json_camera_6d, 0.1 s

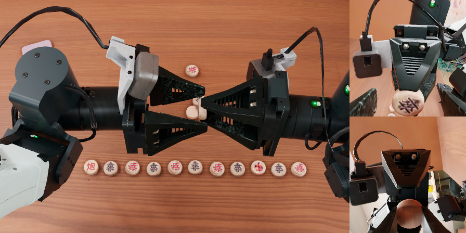R 47 -9 515, -99 -9 7, 0 63 78, 23. L 27 -11 511, 100 -1 -1, 0 79 -62, 55. Camera 707, 0 -44 -90
{"right": {"position": [0.047, -0.009, 0.515], "rotation": [0.116, -0.773, 0.623, 0.002, 0.628, 0.779], "gripper": 0.023}, "left": {"position": [0.027, -0.011, 0.511], "rotation": [-0.008, -0.615, -0.788, 0.002, 0.788, -0.616], "gripper": 0.055}}

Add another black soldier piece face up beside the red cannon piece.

{"right": {"position": [0.047, -0.009, 0.515], "rotation": [0.116, -0.774, 0.623, 0.001, 0.627, 0.779], "gripper": 0.000}, "left": {"position": [0.027, -0.010, 0.513], "rotation": [-0.005, -0.624, -0.782, 0.001, 0.782, -0.624], "gripper": 0.056}}
